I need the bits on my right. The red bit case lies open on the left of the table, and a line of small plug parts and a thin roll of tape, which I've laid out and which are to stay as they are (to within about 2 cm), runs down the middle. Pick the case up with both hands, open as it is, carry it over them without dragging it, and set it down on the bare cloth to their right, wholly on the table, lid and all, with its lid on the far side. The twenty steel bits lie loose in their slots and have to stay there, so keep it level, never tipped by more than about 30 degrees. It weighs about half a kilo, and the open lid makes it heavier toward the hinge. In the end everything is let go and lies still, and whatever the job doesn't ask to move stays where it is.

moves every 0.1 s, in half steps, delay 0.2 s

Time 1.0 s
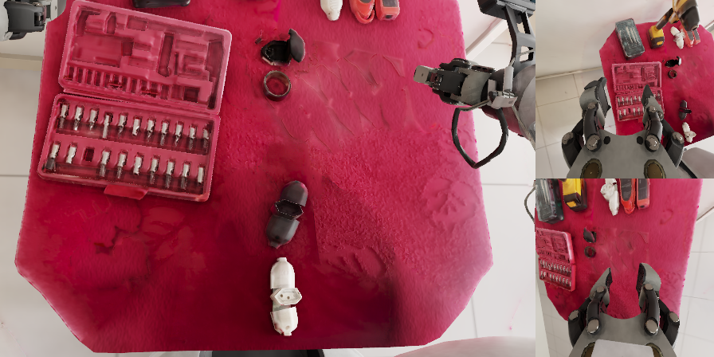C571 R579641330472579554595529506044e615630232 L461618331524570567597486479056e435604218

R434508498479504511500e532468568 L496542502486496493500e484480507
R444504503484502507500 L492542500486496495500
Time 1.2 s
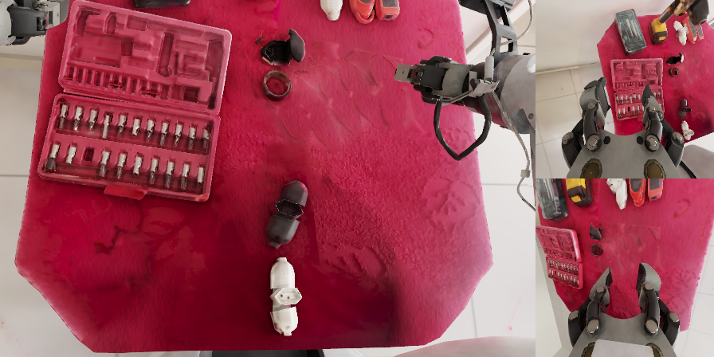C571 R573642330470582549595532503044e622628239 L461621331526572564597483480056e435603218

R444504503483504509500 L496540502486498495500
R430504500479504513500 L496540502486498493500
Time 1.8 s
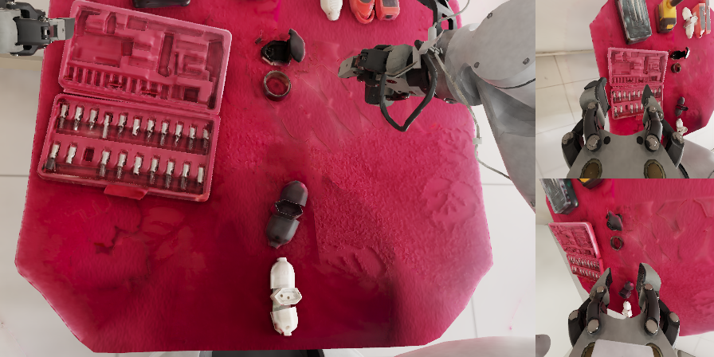C571 R555645329463586534590542492044e621622253 L460633331529579554596474486056e433601221

R430502496504498502500 L496538502490498495500
R426504498510498503500 L498542504492498496500
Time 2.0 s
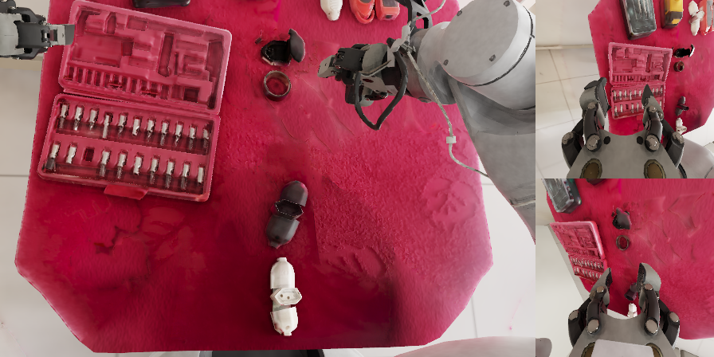C571 R548645329463587534590542491044e617622254 L459637331530581551595472488056e433600223

R430506494508498500500 L500540502492498496500e498496508
R430510490506500500500 L500538504e498496504
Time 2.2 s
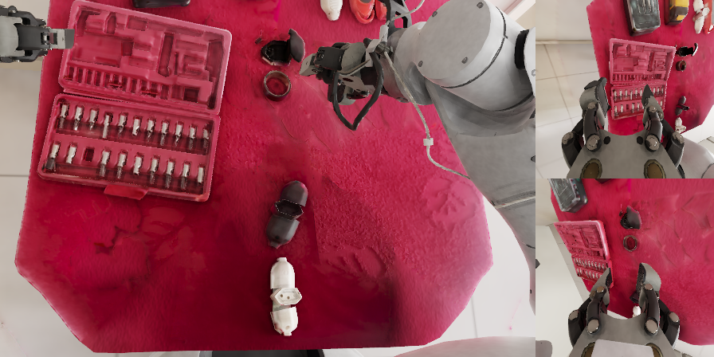C571 R542645330463586536590542493044e612622254 L458641331531582548595470489056e433601224

R426510496510500501500 L494540502
R428510492508498500500e432508470 L494538502
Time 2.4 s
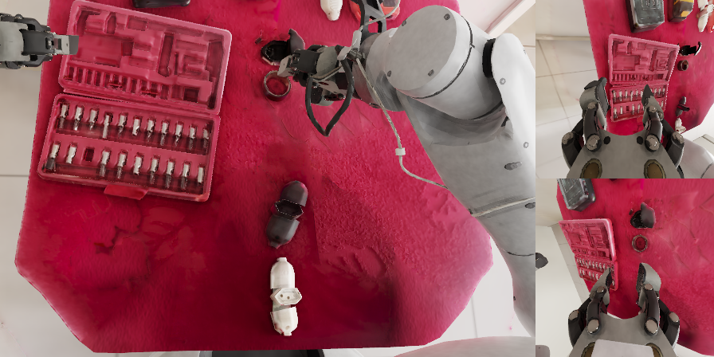C571 R535646329463584539590543494044e608622254 L459645332532582547594468491056e433601225

R432516490506498500500e428508462 L498536500
R434518490506500504500 L500534500
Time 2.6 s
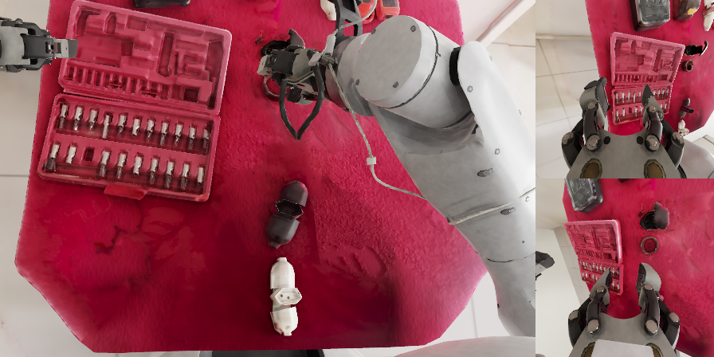C571 R528647330463583542590542496044e602623252 L458648332532582547595469491056e434601225

R442520490506500502500 L500530498
R454518491 L500524498
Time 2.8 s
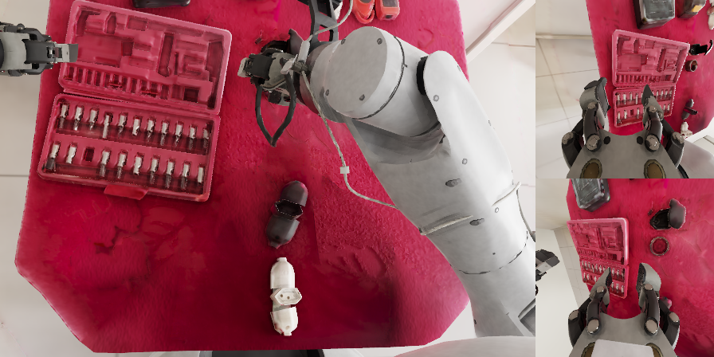C571 R522648329463581545590543497044e596623249 L458651332532582547595469491056e434602225

R472510492e465500478 L500516498
R482512497504498502500e470502470 L502512500
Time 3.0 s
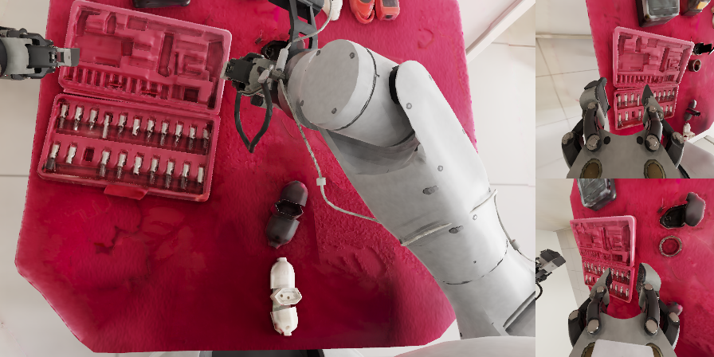C571 R517650329463580547590543498044e591623246 L457654332532583547595469491056e435602225

R484518495 L502510500
R486522493502500500500 L502508500
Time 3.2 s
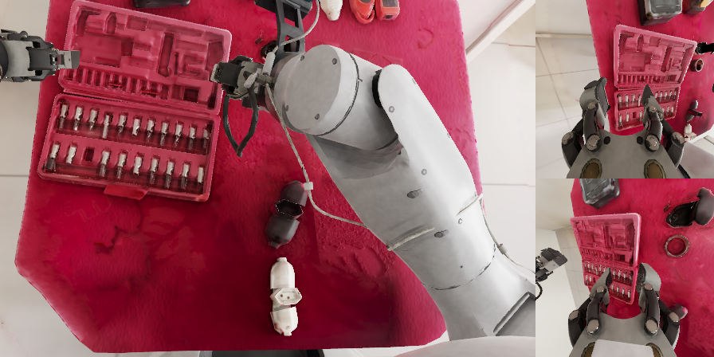C571 R515651329463580547591542499044e589623245 L457655332532583547595469491056e435603225

R488516497 L500506500
R488512497 L500506500
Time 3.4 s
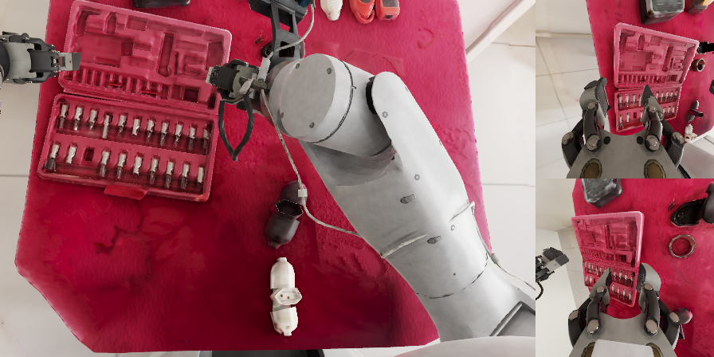C571 R514653328462579548590544500044e587624242 L457656332532583546595469491056e435603225

R488512497502500500500 L500506500
R490512497e489502483 L502506500
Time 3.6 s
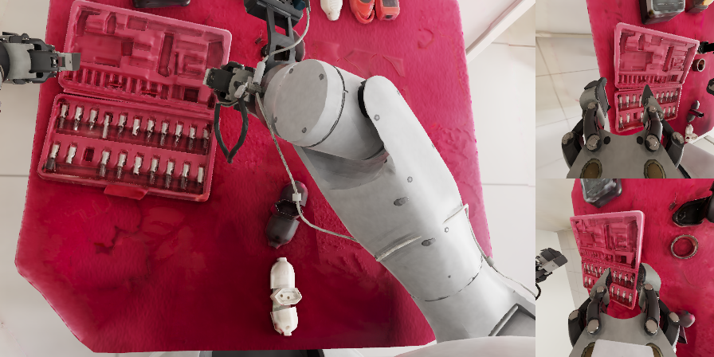C571 R513654328462579549590543500044e586624242 L457656332532583546595469491056e435603225

R490512493502500500500 L502506500
R492510498 L502504500
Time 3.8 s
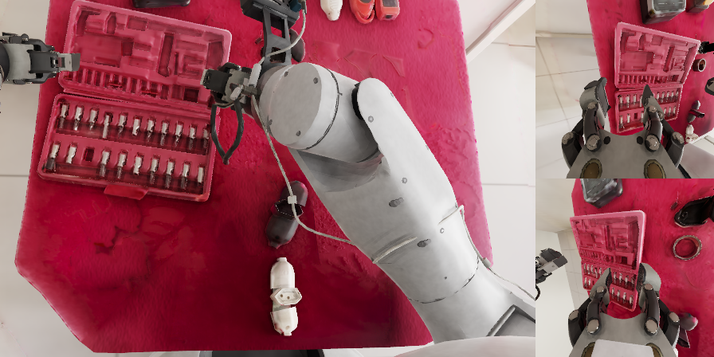C571 R512655329462578550590543500044e585624241 L457657332532583546595469491056e435603225

R496506498
hold
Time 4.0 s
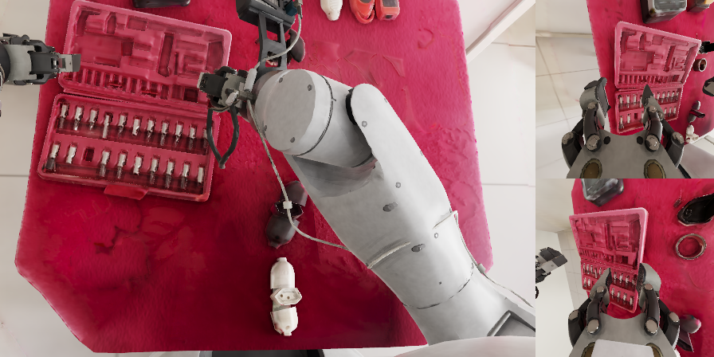C571 R511656328462578551590543501044e584624240 L457657332532583546595469491056e435603225

hold
hold
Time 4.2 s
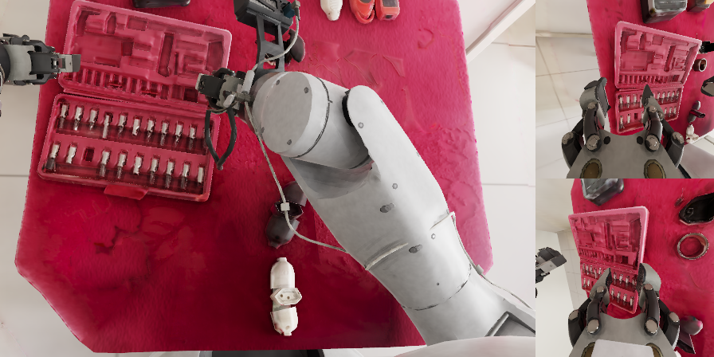C571 R511657328462578551590543501044e584624239 L457657332532583546595469491056e435603225

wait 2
R502512500498498502500 L502514502
R506524502498494502500 L504526502
R512542505496494500500 L506538502
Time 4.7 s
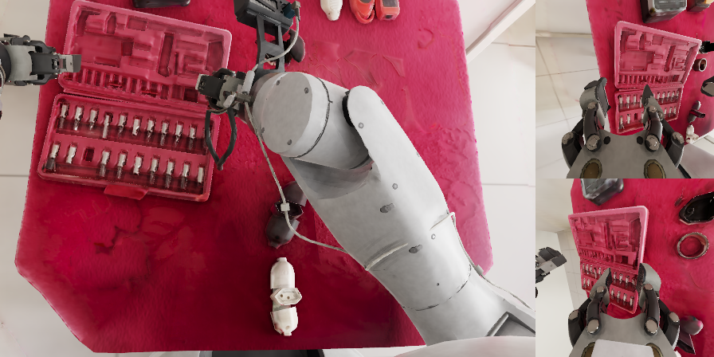C571 R511657328462577550590544501044e584624239 L457658332532583547595469491056e436603225

R516550505494496498500 L506542502
R510550503 L506544500
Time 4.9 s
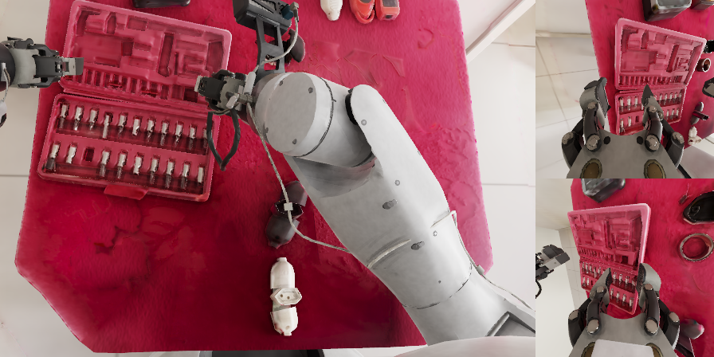C571 R510658328460577549589545502044e584624239 L458660333532583547595469491056e436604225

R504544502 L506542498
R496534500 L508532498
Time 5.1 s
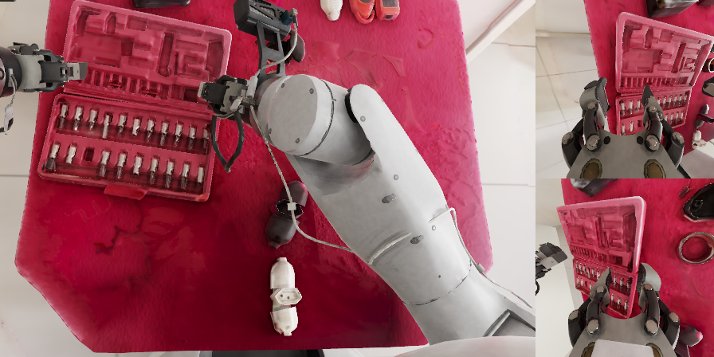C571 R512664329459579547590544503044e585624239 L458665333532583547595469491056e438605226

R488528497e505498510 L512524499
R486516499e507498514 L512514499
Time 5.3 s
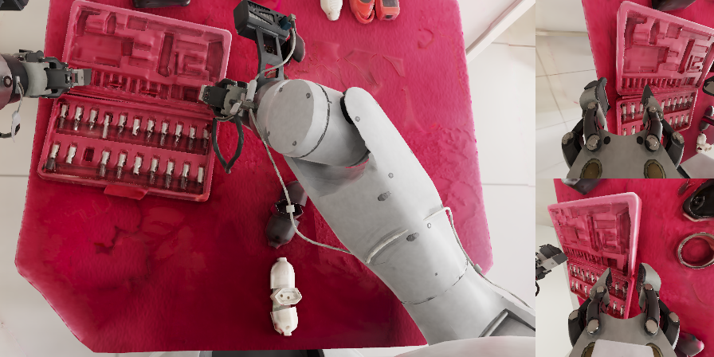C571 R512668329460579547590544503044e585624239 L459669333532583546595469491056e439606226

R494510504 L510510499
R490504505 L512504499
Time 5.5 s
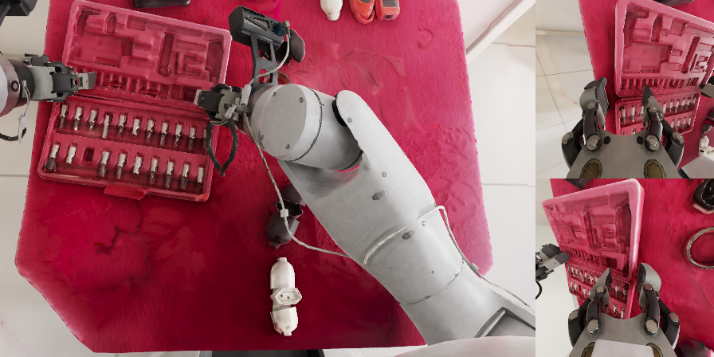C571 R510670328459579546589545502044e585624240 L460671333532583546594469491056e440607226

R484500503 L518502497
R478494503 L522502495
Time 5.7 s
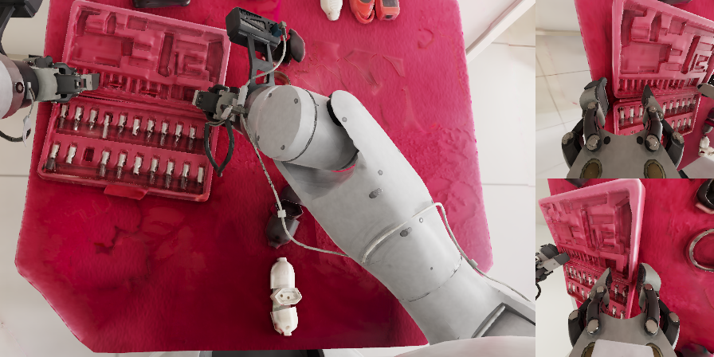C571 R510671329460579546590544502044e585624241 L461671333532582547594469491056e440608226

R476490503 L526500494
R478484501e501494516 L526494494
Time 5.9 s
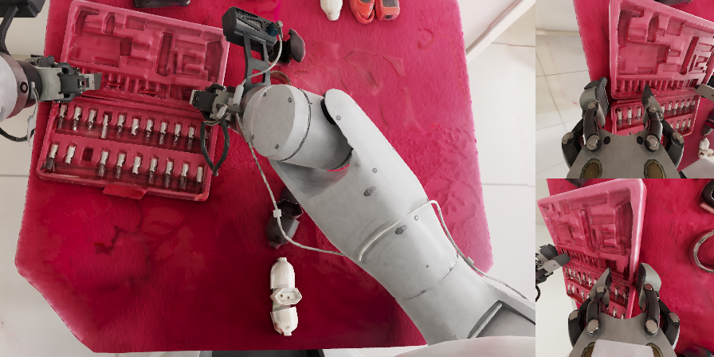C571 R509671329461579547590543502044e584623241 L461672333531583547595470492056e440608226

R482480497e507496516 L526488494
R482464497502494502500 L526472496500506496500
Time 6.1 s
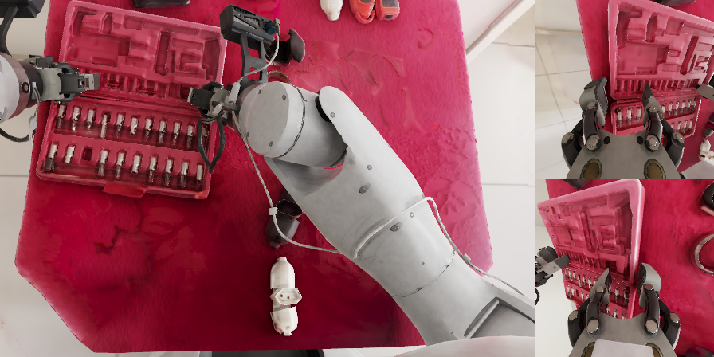C571 R509672330462580547590543501045e583623242 L461672333529583547595471493057e440608226

R480450497504494504500 L524458499502504496500
R478438499504496504500 L522448501502504494500
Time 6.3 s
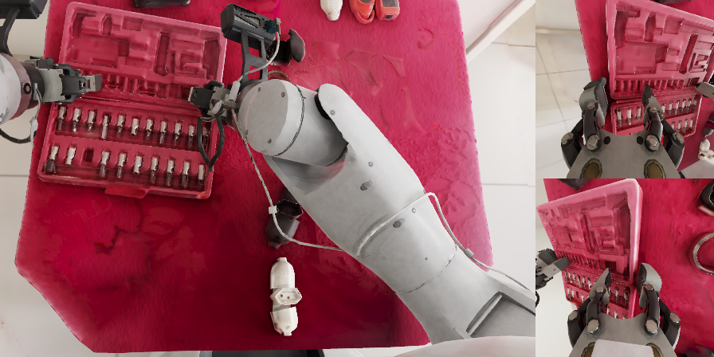C571 R509671330463580546591542500046e585622244 L461671332529584546595471493058e440608226

R478436495502496504500 L522448499500504494500
R478452497504494504500 L522466499
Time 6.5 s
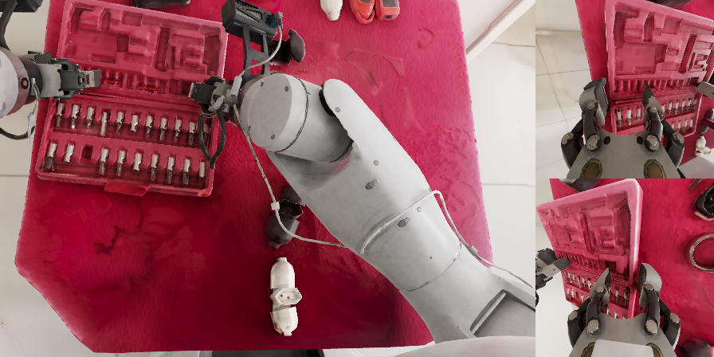C571 R509667330462580546591542500046e585622244 L462667332529584547595471492058e439607225

R480470499504494504500 L524482501502504496500
R480484495 L524494497500504494500
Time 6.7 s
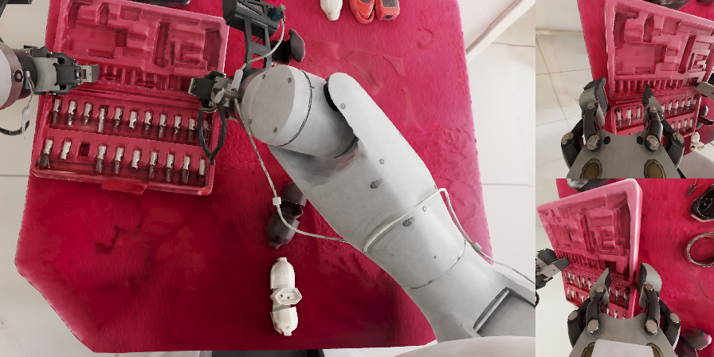C571 R509663330462580546591542500046e585622245 L461663332529584546595471492058e438606225

R480484495 L522494497500504494500
R480484495 L522496497
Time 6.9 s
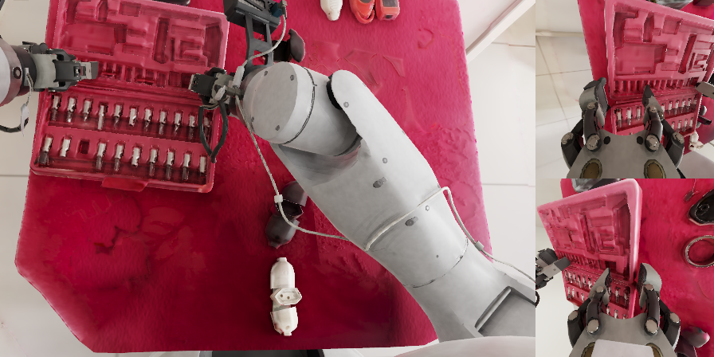C571 R509662330462580547590543501046e586622246 L462662333529583547595471492058e438606225

R480484495 L522496497
R480484495 L522496497
R480484495 L522496497
R490462493502496502500 L538472496
R500440494502494502500 L552450497
R520432499504494504500 L572442498502502496500
R536440498504492504500 L586450497502502494500
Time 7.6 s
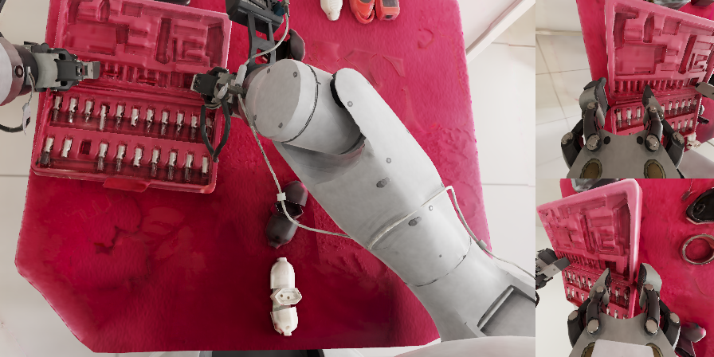C571 R510660330463581546591542500046e587622246 L463660332529584546596471493058e438605225

R522460495504494504500e515508491 L574470495502506494500
R530478496504494502500e513512481 L581488493500506494500
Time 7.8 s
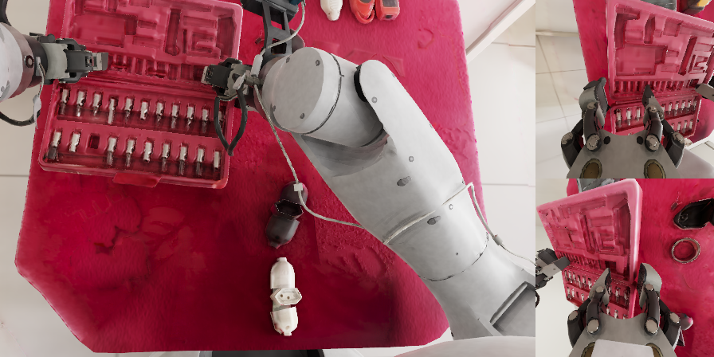C571 R514655330462580546591542501046e590623248 L467654333527584547596472495058e438605226

R541488488500494504500 L591496491
R547490493500496504500 L595496492500504494500
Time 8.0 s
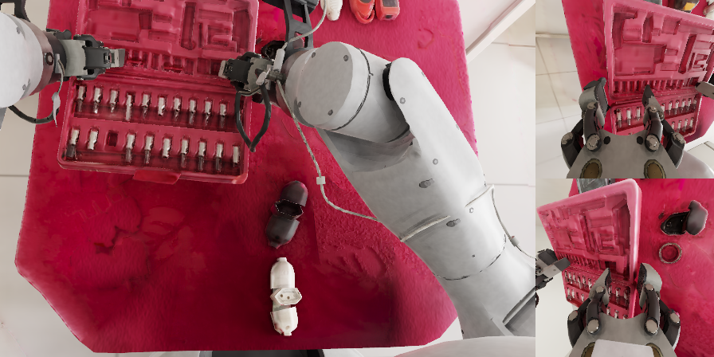C571 R519652331462580547591542503047e594624247 L472652333527583548596472494058e439606226

R546490495500494504500 L597494492500504494500
R551490491500492504500 L601496490500504494500
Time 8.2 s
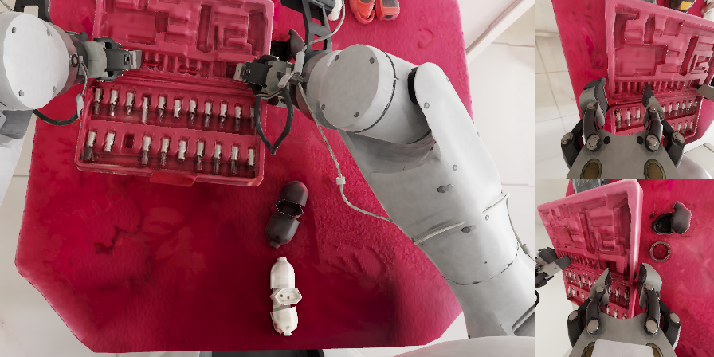C571 R525652331462580547591542503047e597625245 L478652332527584548596472495058e440608227

R547490493502494504500e525512479 L597494490500506492500
R547490493502494504500e523510477 L597494490500504492500
